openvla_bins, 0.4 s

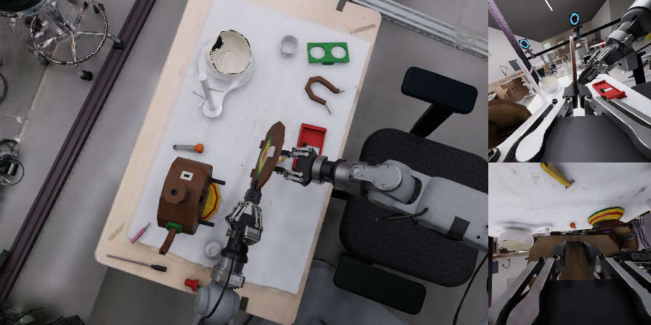R 67 -7 921, -84 -17 51, -32 93 -21, 35. L 32 52 883, 31 -93 20, 91 35 23, 6. Camera 1037, 1 -13 -99

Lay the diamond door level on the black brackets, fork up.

125 127 130 128 128 128 0 128 128 128 128 128 128 0
